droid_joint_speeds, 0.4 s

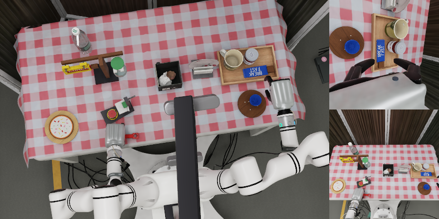R joints 14 -63 -7 -94 -79 95 -5, 344 -417 224, 51 20 -84, 85 3 53, 38, tips 2 70 130, 4 130 137, -8 89 82, -26 88 79, -46 93 78. L joints -2 -104 -6 -106 61 67 73, 252 190 19, -2 -17 -99, 100 -8 0, 38, tips -3 65 132, -2 125 140, 9 85 83, 27 86 78, 45 93 75. Camera 37 37 1814, 17 -2 -99, -14 -99 0

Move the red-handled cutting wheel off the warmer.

[0.00, 0.00, 0.00, 0.00, 0.00, 0.00, 0.00, 0.57, 0.000, 0.000, 0.000, 0.000, 0.000, 0.000, 0.000, 0.000, 0.000, 0.000, 0.000, 0.000, 0.000, 0.000, 0.000, 0.00, -0.03, 0.00, 0.10, 0.02, -0.03, -0.06, 0.65, 0.000, 0.000, 0.000, 0.000, 0.000, 0.000, 0.000, 0.000, 0.000, 0.000, 0.000, 0.000, 0.000, 0.000, 0.000]
